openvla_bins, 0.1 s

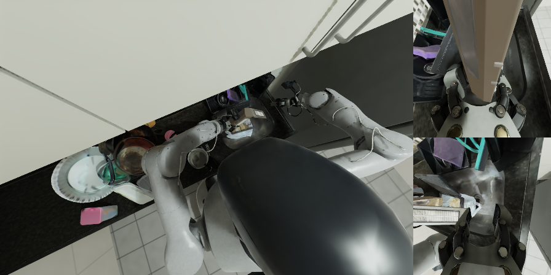R 450 -228 849, -55 -13 82, 81 -29 50, 51. L 184 -103 816, 76 -28 58, 45 88 -16, 63. Camera 886, -1 -26 -97

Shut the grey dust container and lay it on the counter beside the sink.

128 128 128 128 128 128 106 132 127 128 125 120 131 48
